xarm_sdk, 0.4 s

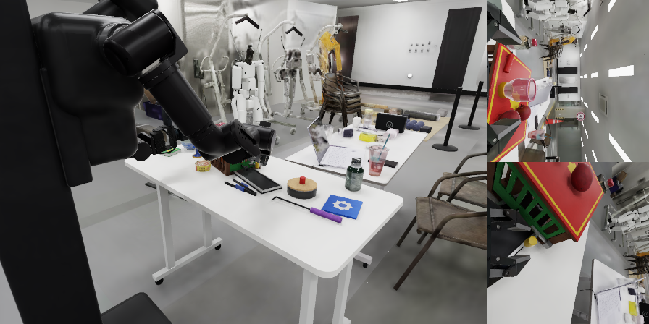R 593 -46 70, 59 51 -63, 51 -84 -19, 43. L 473 216 206, 99 -1 12, -1 -100 -3, 107. Camera -326 -869 542, 66 66 -36, 70 -71 0
right.set_servo_cartesian([592.7, -46.4, 69.9, -162.8, -48.7, 18.3])
right.set_gripper_position(339)
left.set_servo_cartesian([473.2, 216.4, 206.3, -12.5, -83.2, -168.2])
left.set_gripper_position(850)

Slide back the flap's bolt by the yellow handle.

right.set_servo_cartesian([609.6, -28.4, 51.5, -162.6, -48.6, 18.4])
right.set_gripper_position(335)
